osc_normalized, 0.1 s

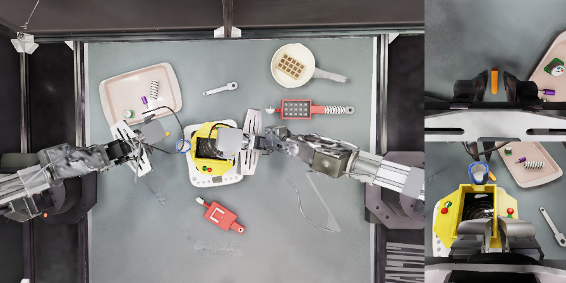R 137 14 93, 7 72 -69, 100 -9 0, 4. L 123 221 29, 11 -20 -97, 86 51 -1, 23. Camera 149 -1 773, -3 6 -100, 0 -100 -6

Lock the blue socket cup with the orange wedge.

[0.000, 0.000, 0.000, 0.000, 0.000, 0.000, 1.00, 0.002, 0.003, -0.014, 0.000, 0.000, 0.000, 0.15]
